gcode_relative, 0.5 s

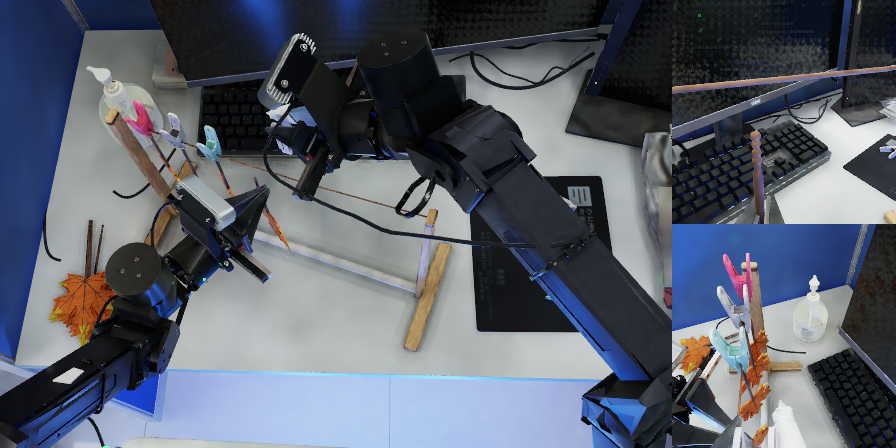R 379 98 352, 29 84 -46, 94 -33 -1, 16. L 359 141 216, 78 -62 -3, -62 -78 2, 3. Camera 7 -19 987, 38 8 -92, 5 -100 -6

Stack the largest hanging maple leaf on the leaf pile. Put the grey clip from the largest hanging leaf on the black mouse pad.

T1 G91 G1 X3.6 Y-69.1 Z-20.8 A-8.7 B3.0 C-0.1 S0.0
T2 G91 G1 X-44.0 Y-0.1 Z-0.9 A0.7 B1.0 C0.8 S0.0
